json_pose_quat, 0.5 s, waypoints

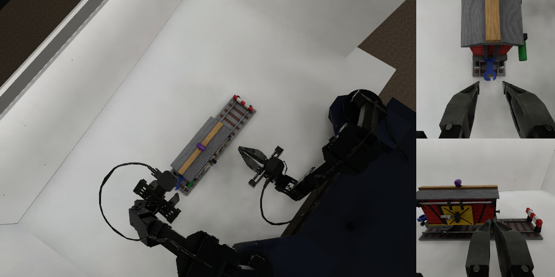R 222 17 112, 99 -5 -10, -5 -100 0, 0. L 331 252 93, -2 -50 -87, -100 5 0, 42. Camera 177 251 1280, 13 -17 -98, -80 -60 0
{"right": {"position": [0.222, 0.017, 0.112], "rotation": [0.016, 0.742, -0.019, 0.670], "gripper": 0.000}, "left": {"position": [0.331, 0.252, 0.093], "rotation": [0.186, 0.665, -0.701, 0.179], "gripper": 0.042}}

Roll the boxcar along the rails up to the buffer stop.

{"left": {"position": [0.334, 0.269, 0.139], "rotation": [0.185, 0.667, -0.699, 0.179]}}
